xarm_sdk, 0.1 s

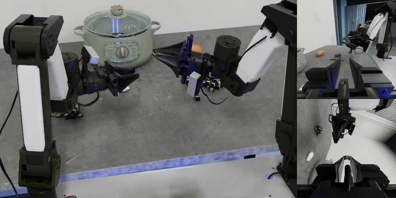R 307 -27 205, 42 90 12, -24 -1 97, 17. L 293 48 158, 21 -98 0, -98 -21 0, 25. Camera -756 208 748, 83 -16 -53, -19 -98 0
right.set_servo_cartesian([307.4, -26.6, 205.0, 83.1, 12.4, 153.6])
right.set_gripper_position(164)
left.set_servo_cartesian([292.5, 48.0, 157.8, -165.9, -89.7, -91.9])
left.set_gripper_position(242)

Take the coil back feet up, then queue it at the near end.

right.set_servo_cartesian([315.1, -32.2, 229.0, 79.3, 20.2, 149.5])
right.set_gripper_position(0)
left.set_servo_cartesian([290.9, 48.5, 159.0, -146.5, -89.7, -112.0])
left.set_gripper_position(253)
